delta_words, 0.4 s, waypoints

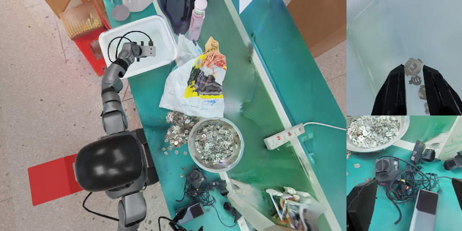R 75 662 -276, 62 59 52, 64 1 -77, 80. L -151 817 501, 28 86 43, -2 45 -89, 18. Camera 875, 0 98 18, 100 0 0

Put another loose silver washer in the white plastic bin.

R right 0 tipaway 0 L left 21 down 19 away 12 tipaway 5 ccw 4 tipleft 1 open 20
